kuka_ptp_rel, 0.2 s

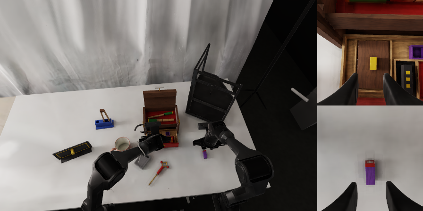R joints 12 89 -50 1 55 10, 255 -251 80, 0 0 -100, -1 -100 0, 36. L joints -52 111 -71 37 39 -76, 339 19 70, 49 0 -87, -2 -100 -1, 32. Camera -121 25 1057, 56 -4 -82, -9 -100 -1

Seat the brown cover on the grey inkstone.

R: GRIP(36.9)
L: PTP_REL {A1 0.45, A2 1.05, A3 0.10, A4 0.91, A5 -1.06, A6 -0.91}
L: GRIP(32.0)
